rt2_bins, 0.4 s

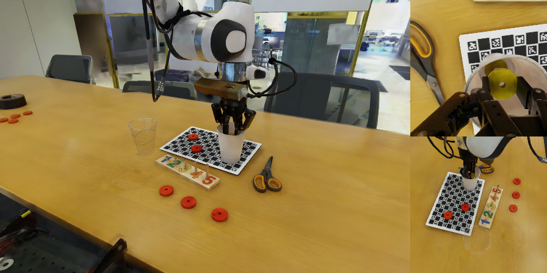R 621 -186 97, -1 0 -100, 29 96 0, 37. Camera -3 -359 407, 83 34 -44, 38 -92 0

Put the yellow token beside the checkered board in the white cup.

0 128 128 128 128 128 128 255
